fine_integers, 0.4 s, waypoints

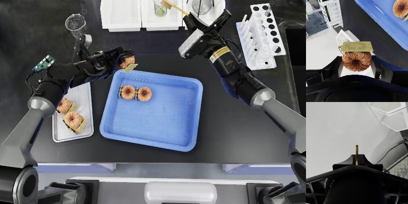R 460 -54 310, 87 49 2, -35 65 -67, 4. L 389 143 223, 59 -59 -55, -7 64 -77, 53. Camera 2 4 856, 36 7 -93, 2 -100 -7
46003,-5404,31016,-9144,12608,-1781,373,38924,14272,22337,-4429,23322,-10567,5265

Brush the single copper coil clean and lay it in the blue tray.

46258,-11171,31128,-5845,14064,-380,0,38652,14192,22211,6864,20881,-5065,1212
